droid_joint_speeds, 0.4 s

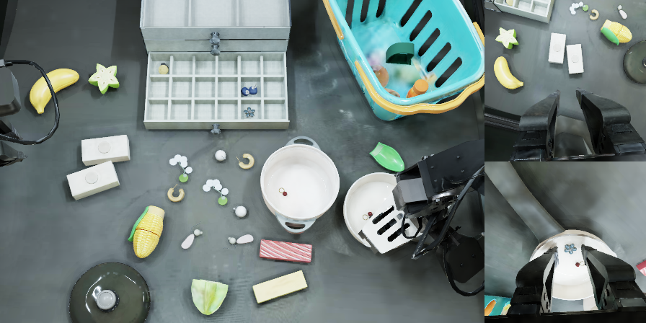R joints 7 -5 52 0 43 -118, -29 -233 15, 0 -1 -100, -59 80 -1, 30. L joints 5 -55 62 8 56 -16, 43 295 136, 15 -44 -88, -95 -31 -1, 20. Camera -254 -2 850, 36 -1 -93, 0 -100 1

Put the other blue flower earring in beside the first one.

[0.00, -0.01, 0.00, 0.00, 0.01, -0.01, 0.59, 0.00, 0.00, 0.00, 0.00, 0.00, 0.00, 0.68]
